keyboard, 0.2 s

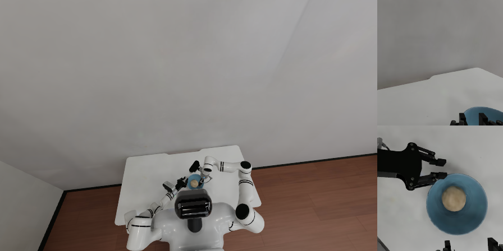R 70 1155 411, -7 100 4, 56 1 83, 58. L -64 1223 455, 58 32 75, 82 -18 -55, 23. Camera 1349, -2 76 65, 100 3 0

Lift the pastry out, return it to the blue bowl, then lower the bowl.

L> a3 r4 s3 i1 l1
